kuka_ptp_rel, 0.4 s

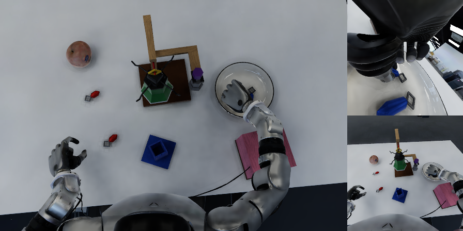R joints -34 -51 39 41 -92 -30 -23, 381 -231 16, 41 -29 -86, -58 -82 -1, 13, tips -10 -82 134, -10 -107 132, 0 -77 86, 15 -79 83, 27 -83 74. L joints 30 55 -14 -44 -17 54 28, 217 226 54, 43 -48 -77, 72 69 -3, 27, tips 0 77 132, -3 117 132, 6 81 80, 21 84 75, 35 84 71. Camera 69 -38 956, 26 0 -97, -1 -100 0

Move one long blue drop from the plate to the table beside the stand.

R: PTP_REL {A1 -1.01, A2 -5.55, A3 -3.45, A4 -8.17, A5 5.43, A6 -6.12, A7 6.57}
R: GRIP(2.7)
L: PTP_REL {A1 5.68, A2 3.04, A3 7.89, A4 2.14, A5 -1.44, A6 -6.18, A7 -4.54}
L: GRIP(31.1)
